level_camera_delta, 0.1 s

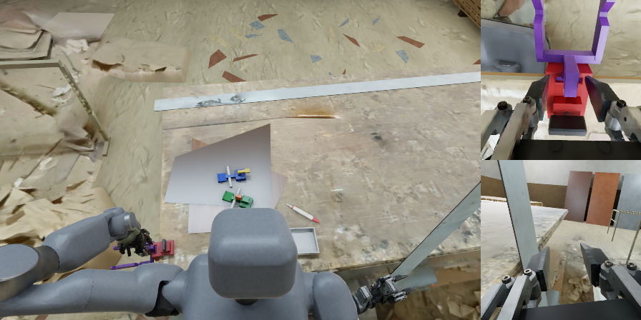R 665 1060 191, 96 1 30, 29 -21 -93, 40. L -341 1104 320, 12 99 1, -15 1 99, 43. Camera 1141, 2 82 57, 100 -2 0

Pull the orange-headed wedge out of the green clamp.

R483498528497488500501 L498464502500500500501
